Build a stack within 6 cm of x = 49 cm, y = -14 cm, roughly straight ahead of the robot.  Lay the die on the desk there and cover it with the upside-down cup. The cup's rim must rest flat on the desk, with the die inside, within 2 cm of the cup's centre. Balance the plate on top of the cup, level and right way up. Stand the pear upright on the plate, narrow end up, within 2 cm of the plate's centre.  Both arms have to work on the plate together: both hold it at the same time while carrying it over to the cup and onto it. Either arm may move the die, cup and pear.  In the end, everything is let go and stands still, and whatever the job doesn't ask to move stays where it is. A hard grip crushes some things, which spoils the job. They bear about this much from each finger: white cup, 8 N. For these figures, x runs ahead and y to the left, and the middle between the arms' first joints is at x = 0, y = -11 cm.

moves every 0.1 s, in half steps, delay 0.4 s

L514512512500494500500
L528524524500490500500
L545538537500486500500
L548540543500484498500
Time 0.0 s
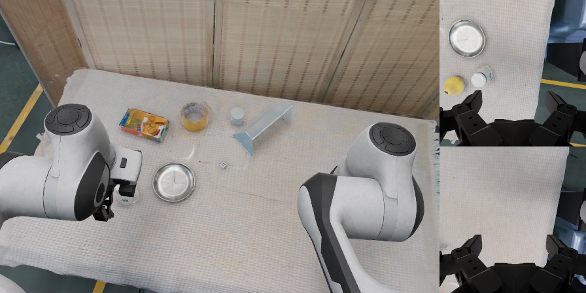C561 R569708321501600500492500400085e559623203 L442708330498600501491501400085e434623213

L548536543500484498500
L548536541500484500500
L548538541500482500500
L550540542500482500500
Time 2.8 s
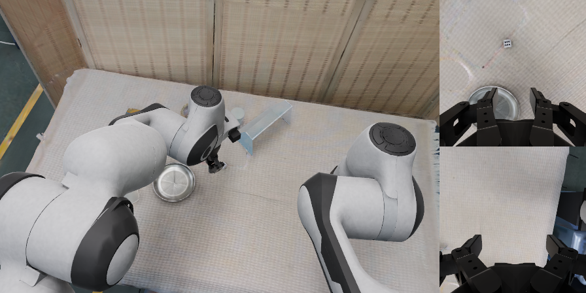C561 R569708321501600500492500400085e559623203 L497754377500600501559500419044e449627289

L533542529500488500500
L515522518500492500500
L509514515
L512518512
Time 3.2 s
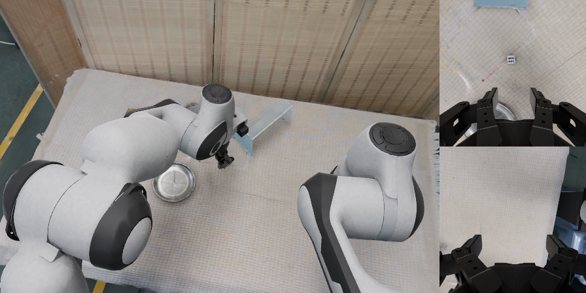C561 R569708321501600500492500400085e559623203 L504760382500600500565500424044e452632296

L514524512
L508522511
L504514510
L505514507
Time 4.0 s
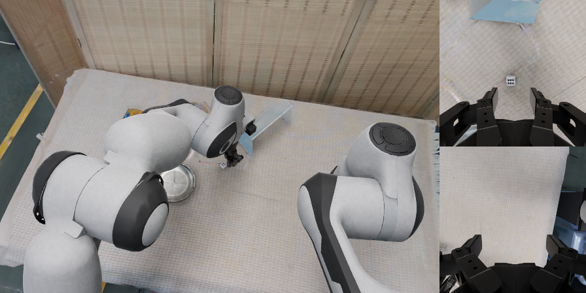C561 R569708321501600500492500400085e559623203 L509768387500600500568500426044e456640303

L501510504
L500504502
hold
hold
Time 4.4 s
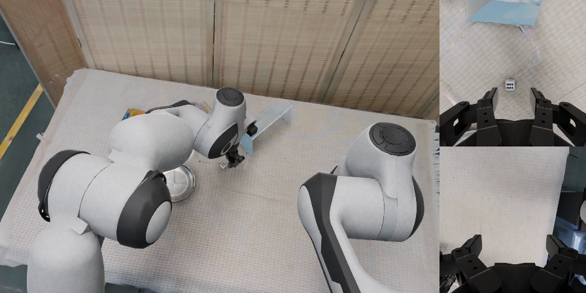C561 R569708321501600500492500400085e559623203 L509770387500600500568500426044e457641305

hold
L496514503
L495528505
L495538507
L497536509
L501524504
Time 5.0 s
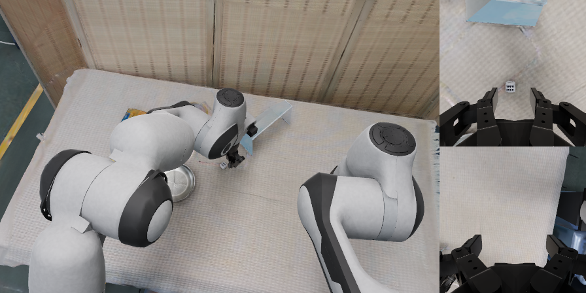C561 R569708321501600500492500400085e559623203 L509771388500600500568500426044e457643306

L502516502
L500508502500500500460
L501504504500500500460
L501500504500500500460
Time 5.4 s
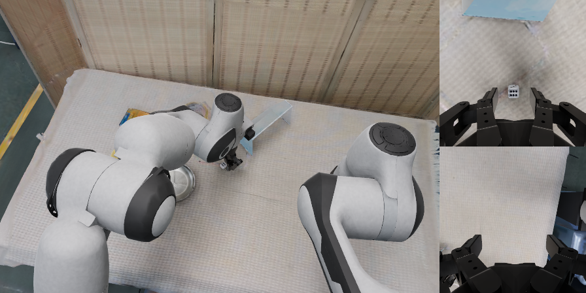C561 R569708321501600500492500400085e559623203 L508778388500600500568500427044e458645308

L500502500500500500470
L500502500500500500480
L500502500500500500485
L500502500500500500485
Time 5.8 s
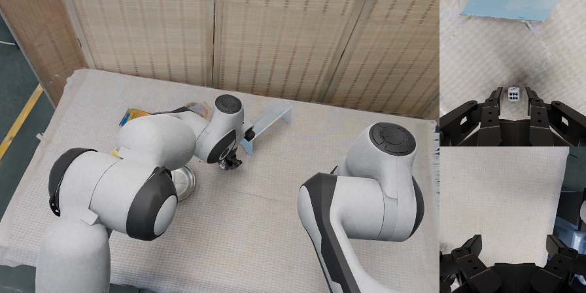C561 R569708321501600500492500400085e559623203 L508779389500600500568500427020e458646309

L500502500500500500485
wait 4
L500490500
L500478500
L500460500
L500448498
L499466496
L499490496
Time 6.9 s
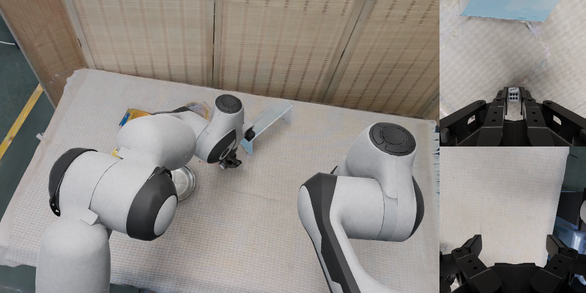C561 R569708321501600500492500400085e559623203 L509778389500600500568500427015e458645308

L501504496
L502498500
L502492500
L500492500
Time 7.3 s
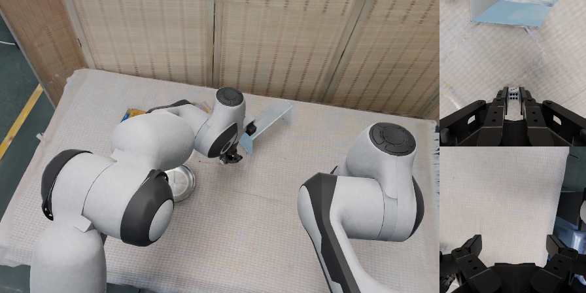C561 R569708321501600500492500400085e559623203 L508772389499600500568501427015e457643306

L500496498
hold
hold
hold
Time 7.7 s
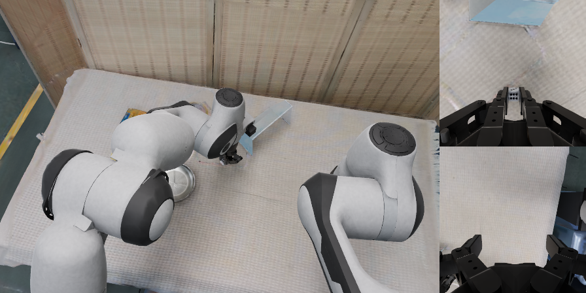C561 R569708321501600500492500400085e559623203 L508772389500600500568500427015e457643306

hold
L509498482
L519496466
L529494446
L532494440
L520498460
L516502465
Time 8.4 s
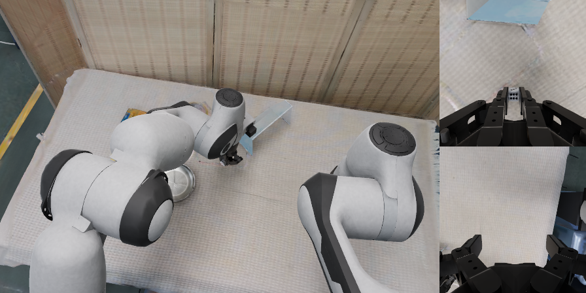C561 R569708321501600500492500400085e559623203 L510771385500600500568500426015e458641304

L520502460
L527506445
L528504449
L510506478
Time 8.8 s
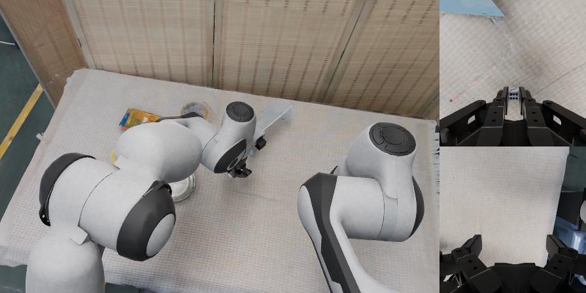C561 R569708321501600500492500400085e559623203 L515770376500600500568500426015e460638300

L506512487
L508514485
L513516480
L509516490
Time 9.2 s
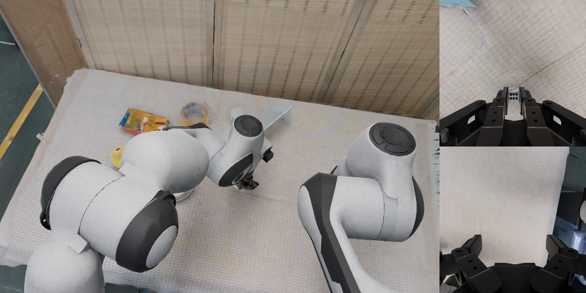C561 R569708321501600500492500400085e559623203 L520772366500600500568500426015e461636297

L502516500
L500518502
L504516499
L502514502
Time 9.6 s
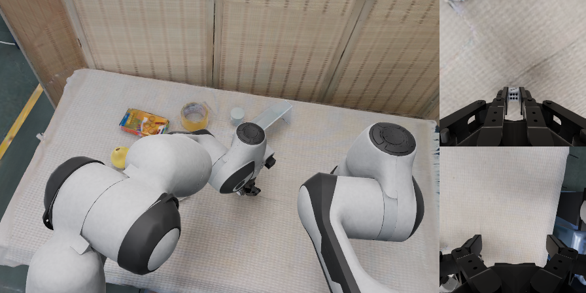C561 R569708321501600500492500400085e559623203 L522774363500600499568500426015e462636297

L501514504
L499516504
L501510504
L501504504
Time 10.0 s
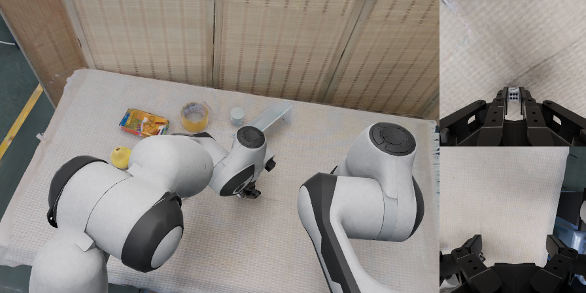C561 R569708321501600500492500400085e559623203 L522777362500600499568500426015e463637298

L501502504
L501502504
hold
hold
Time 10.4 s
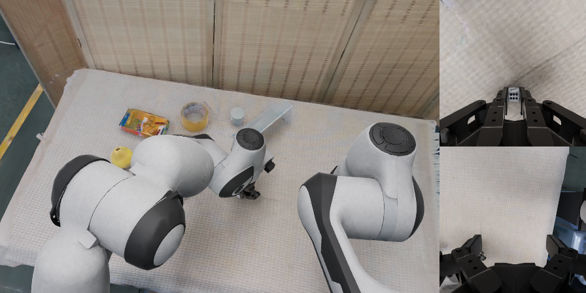C561 R569708321501600500492500400085e559623203 L521779363500600500568500427015e463638299

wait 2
L500500500500500500529
L500500500500500500529
L500498500500500500528
L502492500500500500519
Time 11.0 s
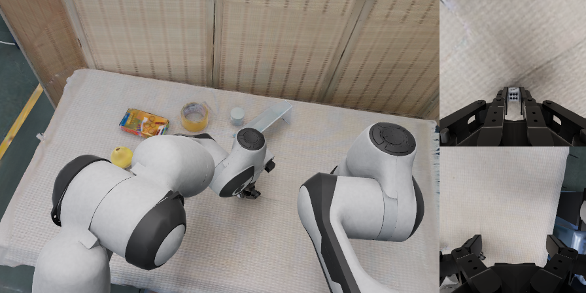C561 R569708321501600500492500400085e559623203 L522779363500600500568500427015e464639299

L496472499500500500510
L487456498
L461450497
L440462494
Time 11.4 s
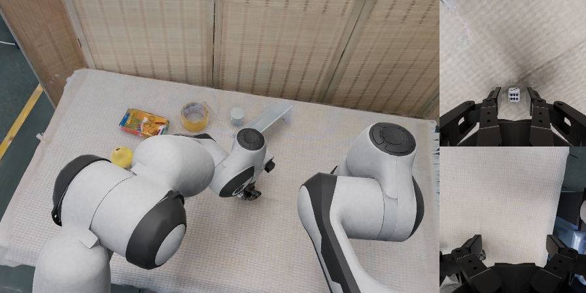C561 R569708321501600500492500400085e559623203 L522779363500600500568500427044e463638298

L432474493
L434478495
L436478493
L430480494
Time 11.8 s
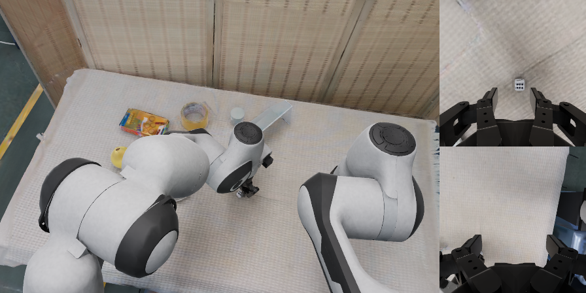C561 R569708321501600500492500400085e559623203 L515771364499600500568501427044e460633294

L457488495
L459488495500500498526
L450488494500500498526
L424484497500500500522
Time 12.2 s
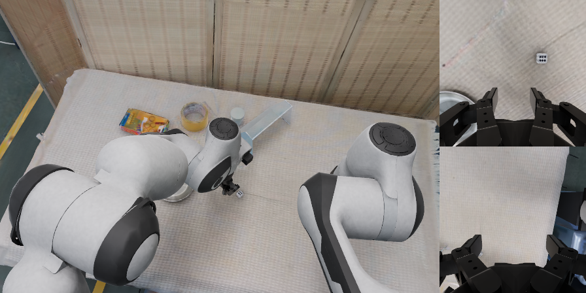C561 R569708321501600500492500400085e559623203 L501767363499600500568501427044e454629290

L449488497500500500513
L462490494
L456488493
L426484496
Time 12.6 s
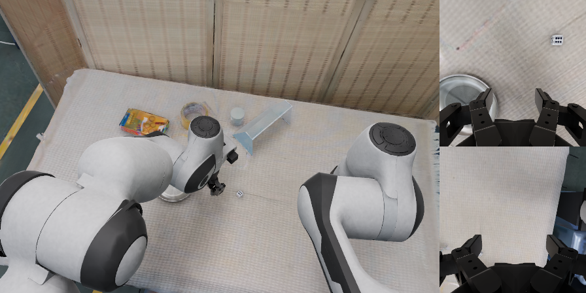C561 R569708321501600500492500400085e559623203 L489765364499600500568501427067e450626287

L422482497
L436486495
L446488495
L440486496
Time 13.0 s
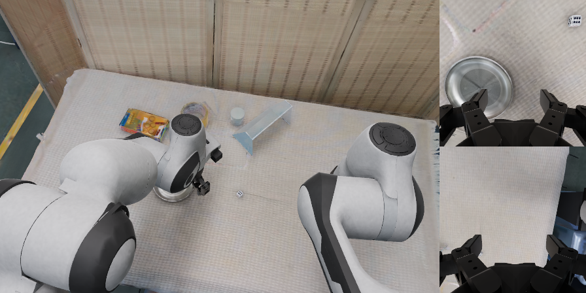C561 R569708321501600500492500400085e559623203 L478763363499600500568501427071e446624283

L436484495
L450488494
L448488495
L444488495
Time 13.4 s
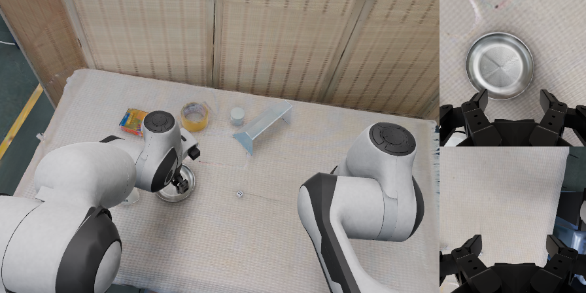C561 R569708321501600500492500400085e559623203 L465761363499600500568501427071e443621279

L457490495
L459490495
L462494494
L442492496
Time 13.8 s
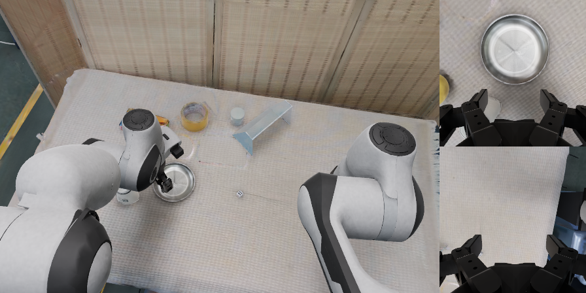C561 R569708321501600500492500400085e559623203 L454759363499600500568501427071e440620277

L440494496
L475496496
L485500494
L479500495
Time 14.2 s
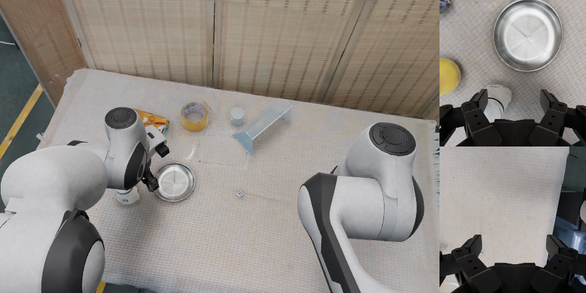C561 R569708321501600500492500400085e559623203 L443758363499600500568501427071e438620275

L473502496
L479504497
L491506497
L491508497
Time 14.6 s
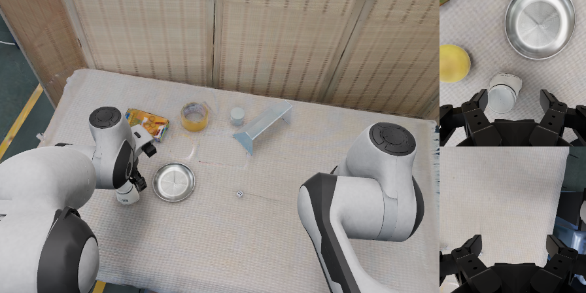C561 R569708321501600500492500400085e559623203 L438758363499600500568501427071e437619275

L489506498
L491508497
L496510499
L498512498
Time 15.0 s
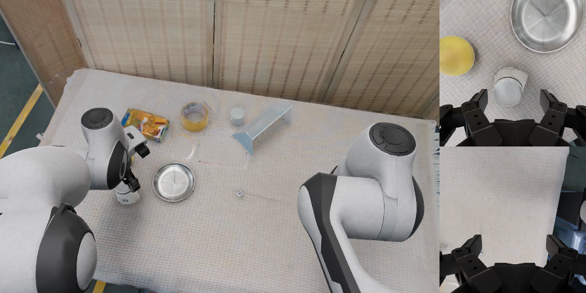C561 R569708321501600500492500400085e559623203 L434759363499600500568501427071e436620275

L498506498
hold
hold
hold
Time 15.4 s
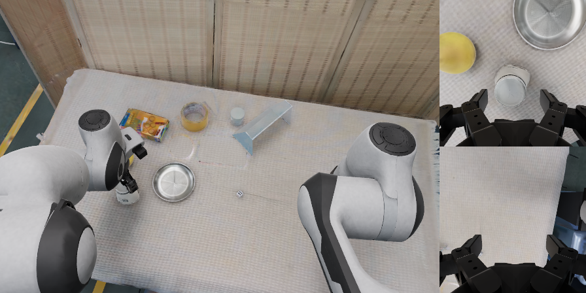C561 R569708321501600500492500400085e559623203 L433761363499600500568500427071e435620277

hold
hold
hold
hold
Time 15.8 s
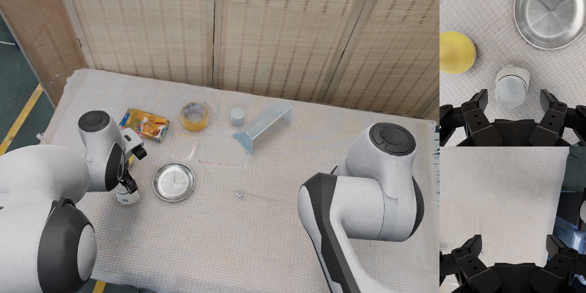C561 R569708321501600500492500400085e559623203 L432761363499600500568500427071e435620277

hold
L499504504
L497508509
L496510511
L497514509
L498514502
L500512502
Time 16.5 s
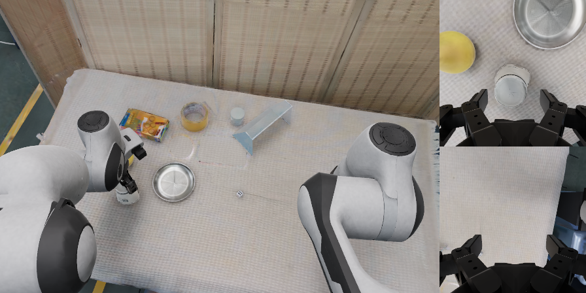C561 R569708321501600500492500400085e559623203 L432761363500600500568500427071e435620277

L500512502500500500483
L500514502500500500483
L500516502500500500487
L501516504
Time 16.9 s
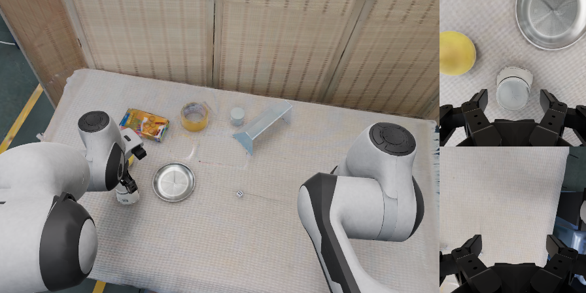C561 R569708321501600500492500400085e559623203 L432764364500600500568500427071e435621280

L499512504
L500514502
L500500500
L500500500
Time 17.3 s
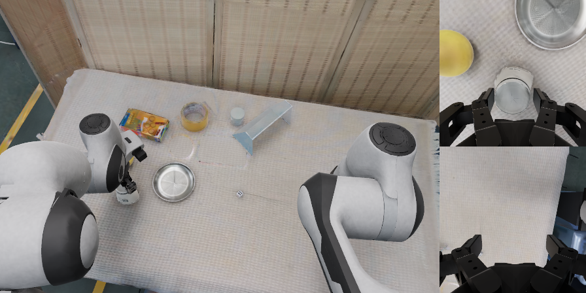C561 R569708321501600500492500400085e559623203 L432766364500600500568500427053e435622281

hold
hold
L500494498
L500482500
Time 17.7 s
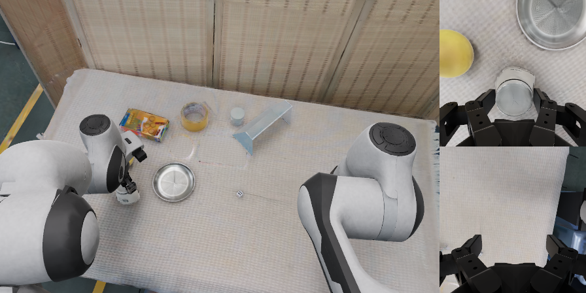C561 R569708321501600500492500400085e559623203 L432766364500600500568500427053e435622282

L500464500
L500452500
L500470500
L500492500
